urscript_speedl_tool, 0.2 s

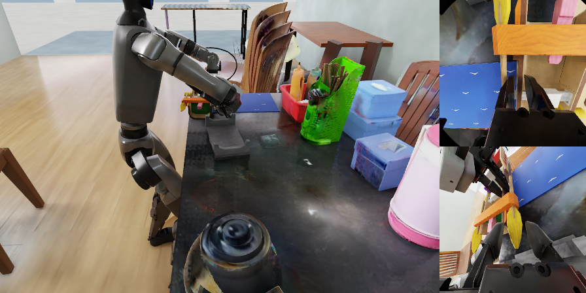R -7 451 999, -28 42 87, 75 65 -8, 36. L -32 462 1108, -1 98 -22, -100 0 3, 15. Camera 519, 0 54 84, 100 0 0

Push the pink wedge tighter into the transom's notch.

speedl(in_tool([0.000, 0.003, -0.124, 0.00, 0.00, 0.00]), a=5) # right
rq_move(141) # right
speedl(in_tool([0.002, -0.003, -0.043, 0.00, -0.01, 0.02]), a=5) # left
rq_move(209) # left
